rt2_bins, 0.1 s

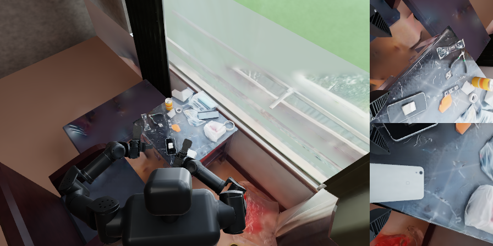R 460 -96 51, 44 -22 -87, -46 -89 -1, 87. L 526 176 157, 56 -10 -82, -18 -98 0, 87. Camera -170 -42 1420, 55 -3 -83, -7 -100 0

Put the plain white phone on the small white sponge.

0 130 127 125 128 128 128 20 128 128 128 128 128 128 18
